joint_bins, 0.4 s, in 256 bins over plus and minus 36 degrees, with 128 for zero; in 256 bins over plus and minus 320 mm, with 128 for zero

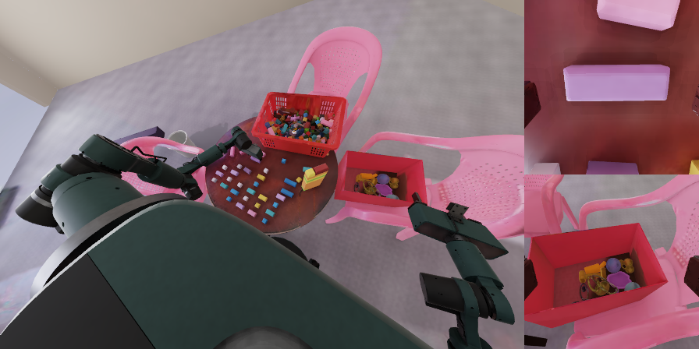R joints 110 -88 56 111 -25 -61 -149, 587 -300 284, 85 8 -53, 9 -100 0, 86. L joints -109 -76 114 -92 -10 80 -24, 558 434 49, 15 -1 -99, 0 -100 1, 84. Base. Head 33 69. Camera 251 35 825, 26 34 -90, 53 -84 -16

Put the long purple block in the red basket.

128 128 128 128 128 128 128 255 128 126 128 139 130 117 128 252 128 128 128 128 128
